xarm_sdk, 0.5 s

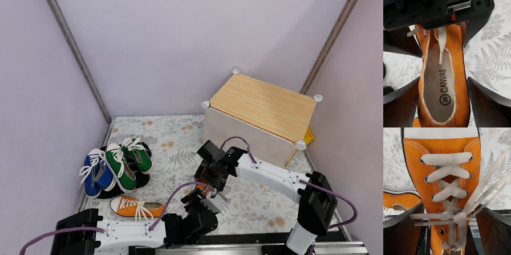R 245 5 136, 27 21 -94, -41 -86 -31, 69. L 186 31 141, 86 -35 -37, -50 -71 -50, 64. Camera -110 64 894, 66 -1 -75, -2 -100 0
right.set_servo_cartesian([244.8, 5.4, 136.0, -161.7, -8.4, -28.6])
right.set_gripper_position(681)
left.set_servo_cartesian([186.3, 30.9, 141.4, -127.1, -51.6, -81.4])
left.set_gripper_position(631)

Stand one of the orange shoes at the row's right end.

right.set_servo_cartesian([243.9, 5.3, 137.1, -161.7, -8.4, -28.1])
right.set_gripper_position(284)
left.set_servo_cartesian([187.1, 29.7, 144.6, -127.1, -52.3, -81.1])
left.set_gripper_position(849)
